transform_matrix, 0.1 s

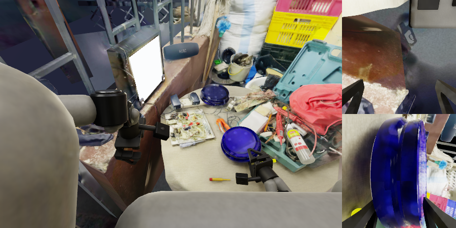R 420 -260 61, 94 17 -31, 26 24 93, 53. L 343 181 236, -2 0 -100, -100 0 2, 89. Base. Camera 62 61 697, 68 1 -73, 1 -100 -1
right matrix: -0.235 0.264 0.936 0.420 0.955 0.242 0.171 -0.260 -0.181 0.934 -0.309 0.061; gripper: 0.053
left matrix: -0.002 -1.000 -0.020 0.343 -1.000 0.002 0.002 0.181 -0.002 0.020 -1.000 0.236; gripper: 0.089
base: 0.000 0.000 0.000

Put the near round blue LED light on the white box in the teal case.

right matrix: -0.195 0.273 0.942 0.420 0.973 0.173 0.151 -0.259 -0.122 0.946 -0.299 0.085; gripper: 0.012
